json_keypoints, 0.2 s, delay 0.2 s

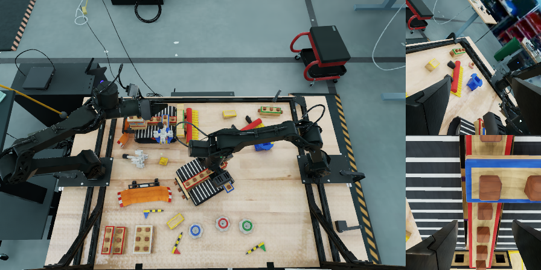R -24 -3 105, -12 22 -97, -86 -50 -1, 49. L 161 155 297, 30 -91 -28, -60 -41 69, 57. Camera -304 19 1016, 43 -1 -90, -1 -100 0
{"right": {"points": [-9.8, -30.3, 220.7, 5.6, 13.9, 105.0, -53.8, -20.5, 104.4]}, "left": {"points": [124.7, 263.8, 330.9, 138.0, 138.7, 323.7, 183.8, 170.3, 270.6]}}

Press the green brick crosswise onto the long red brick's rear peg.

{"right": {"points": [-6.9, -35.7, 243.4, 8.5, 8.8, 127.7, -51.4, -26.3, 127.0]}, "left": {"points": [125.0, 263.9, 331.1, 138.2, 138.9, 323.8, 183.7, 170.1, 271.0]}}
